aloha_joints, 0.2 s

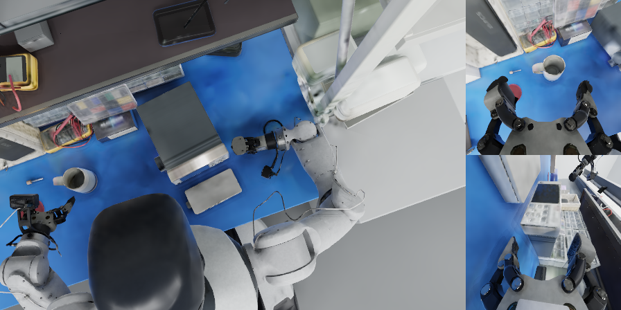R joints -76 -40 64 -65 -135 28 -81, 331 -235 68, 11 98 -13, 1 13 99, 101. L joints 111 -79 -122 -134 51 -30 -61, 350 343 191, 78 -22 -59, -28 -96 -1, 120. Camera 103 -164 1394, 16 -5 -99, -32 -95 -1
[1.930, -1.384, -2.135, -2.346, 0.890, -0.519, -1.063, 1.00, -1.321, -0.706, 1.117, -1.139, -2.357, 0.487, -1.415, 0.84]

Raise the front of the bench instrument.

[1.947, -1.365, -2.071, -2.376, 0.921, -0.543, -1.093, 0.94, -1.314, -0.723, 1.105, -1.135, -2.373, 0.490, -1.401, 0.84]
